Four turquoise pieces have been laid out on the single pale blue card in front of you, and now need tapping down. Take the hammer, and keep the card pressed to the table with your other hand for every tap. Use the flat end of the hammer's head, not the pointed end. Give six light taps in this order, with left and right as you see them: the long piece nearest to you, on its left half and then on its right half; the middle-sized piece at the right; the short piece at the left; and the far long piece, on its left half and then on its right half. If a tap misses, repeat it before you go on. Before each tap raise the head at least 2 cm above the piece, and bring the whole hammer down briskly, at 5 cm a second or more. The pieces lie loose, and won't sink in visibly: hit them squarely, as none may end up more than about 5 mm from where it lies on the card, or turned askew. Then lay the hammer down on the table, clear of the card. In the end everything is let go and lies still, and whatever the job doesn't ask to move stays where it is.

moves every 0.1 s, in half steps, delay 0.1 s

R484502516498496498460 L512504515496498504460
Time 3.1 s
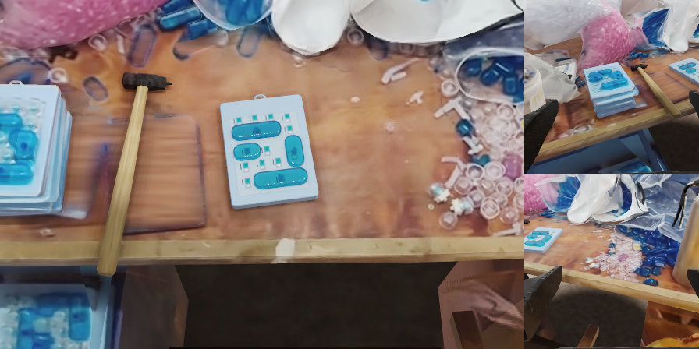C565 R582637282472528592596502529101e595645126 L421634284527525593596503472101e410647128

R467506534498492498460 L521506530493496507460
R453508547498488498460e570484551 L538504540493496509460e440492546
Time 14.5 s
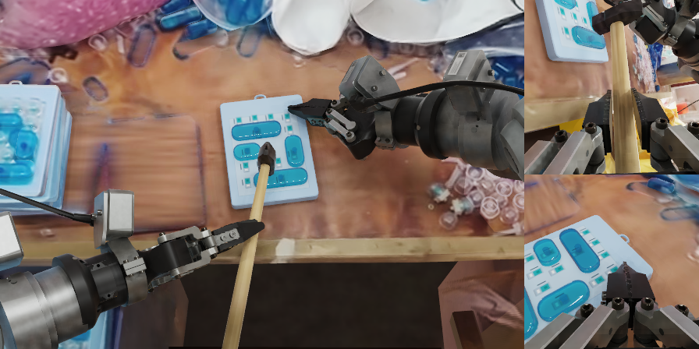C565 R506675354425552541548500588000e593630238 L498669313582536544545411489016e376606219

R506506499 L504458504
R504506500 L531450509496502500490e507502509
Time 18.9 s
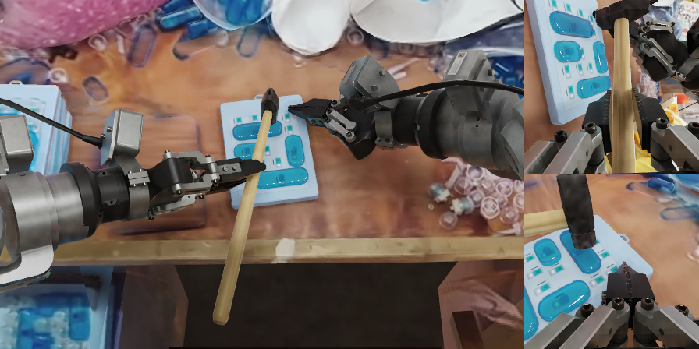C565 R506675354425552541548500588000e593630238 L498665329584542534546412496017e385608230

R502474500 L500484500
R494476503 L500496498
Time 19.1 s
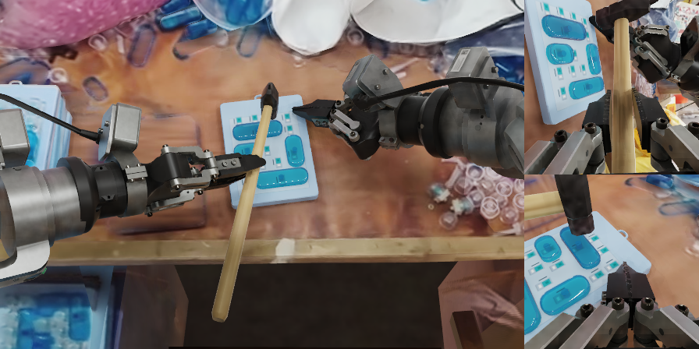C565 R507674354426554540548501588000e594630238 L498662329584542534546411496017e384606230

R492480503 L500504498
R494482505
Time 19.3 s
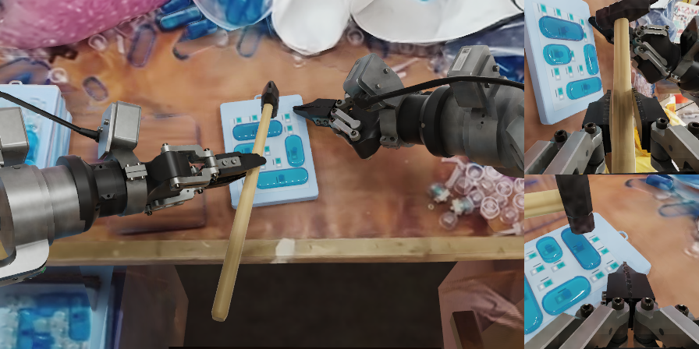C565 R507674353426554540548501588000e594629238 L498662329584542534546412495017e384605230

R492482505
R494484503
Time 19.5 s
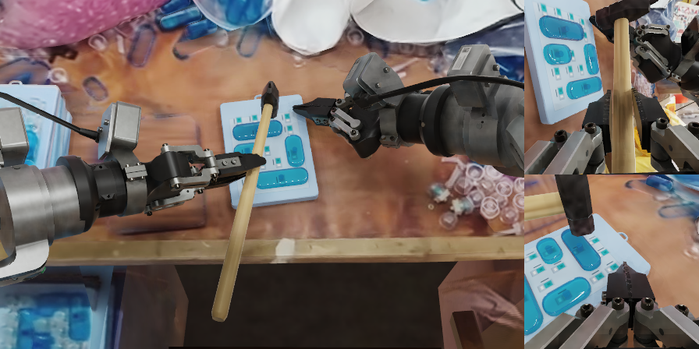C565 R507673354426554540548501588000e594629238 L498662329584542534546411496017e384605230

R496490502
R498494502
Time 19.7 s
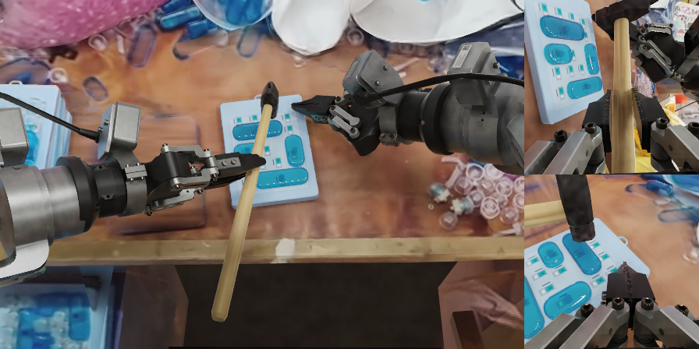C565 R507672354426553540548500588000e594629238 L498662329584542534546411496017e384605230

hold
hold
